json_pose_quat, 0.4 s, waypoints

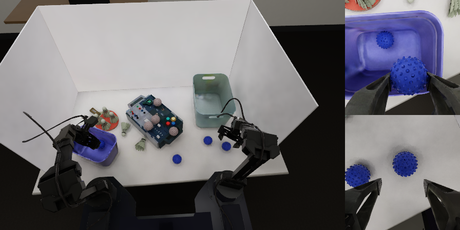R 246 -364 91, 0 2 -100, -61 -79 -1, 70. L 230 356 192, 16 -12 -98, -49 -87 3, 49. Camera -186 -22 1054, 55 -3 -83, -6 -100 0
{"right": {"position": [0.246, -0.364, 0.091], "rotation": [0.009, -0.946, 0.324, 0.005], "gripper": 0.070}, "left": {"position": [0.230, 0.356, 0.192], "rotation": [0.039, 0.963, -0.249, 0.093], "gripper": 0.049}}

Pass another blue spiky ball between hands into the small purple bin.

{"right": {"position": [0.253, -0.372, 0.080], "rotation": [0.003, -0.945, 0.328, -0.001]}, "left": {"position": [0.230, 0.407, 0.187], "rotation": [0.014, 0.978, -0.202, 0.058], "gripper": 0.036}}
